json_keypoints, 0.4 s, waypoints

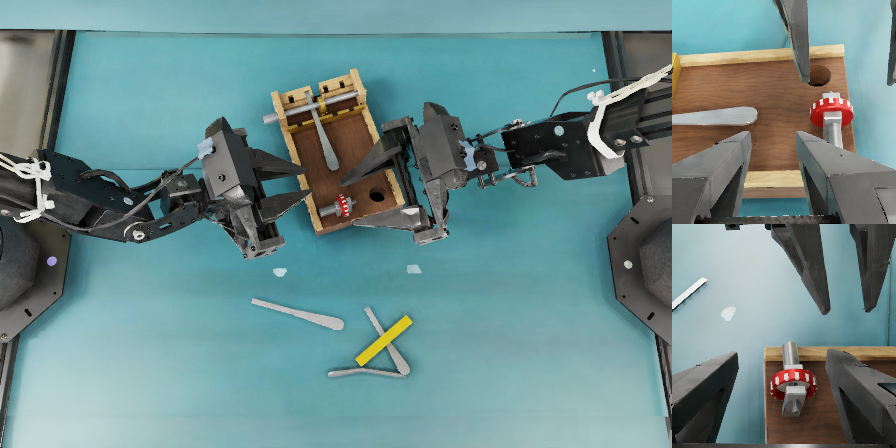R 72 -22 89, -21 92 -34, 96 25 8, 44. L 96 48 90, 35 -82 -45, -93 -35 -9, 24. Camera -134 -1 685, 28 1 -96, 1 -100 0
{"right": {"points": [96.6, -131.8, 130.3, 40.5, -29.9, 86.6, 102.7, -13.7, 91.9]}, "left": {"points": [54.3, 146.0, 144.3, 76.1, 40.1, 87.8, 116.8, 55.4, 91.7]}}

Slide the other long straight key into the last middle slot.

{"right": {"points": [60.3, -116.1, 150.8, 15.7, -17.9, 89.8, 76.4, -6.0, 96.3]}, "left": {"points": [92.2, 182.3, 118.6, 116.4, 72.0, 71.6, 160.2, 88.4, 79.7]}}
